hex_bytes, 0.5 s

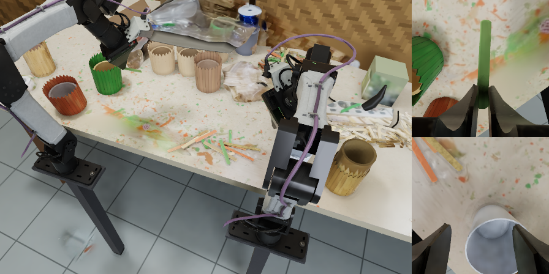R 211 683 600, -25 85 47, 84 -5 55, 53. L -253 635 784, 37 89 28, 36 14 -92, 9. Camera 852, 0 79 62, 100 0 0

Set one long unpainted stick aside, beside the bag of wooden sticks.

7AD74BA2F9D78BA51F8656E451571084B688925FFF
